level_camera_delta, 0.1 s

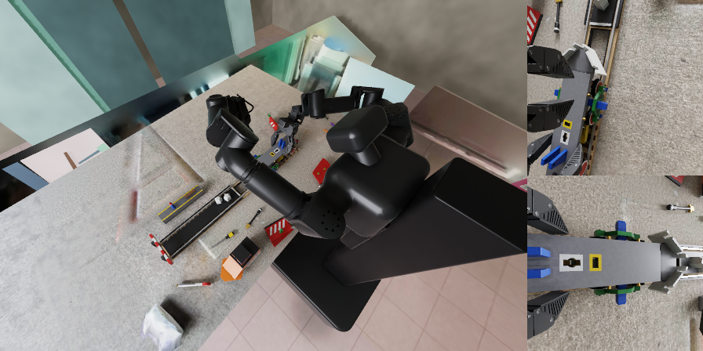R 76 920 727, -35 87 -35, -71 0 71, 83. L -78 789 661, 22 97 -13, 54 -1 84, 32. Camera 996, -1 85 52, 100 1 0

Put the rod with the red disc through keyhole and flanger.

R501501501500501499506 L500500500500500500499
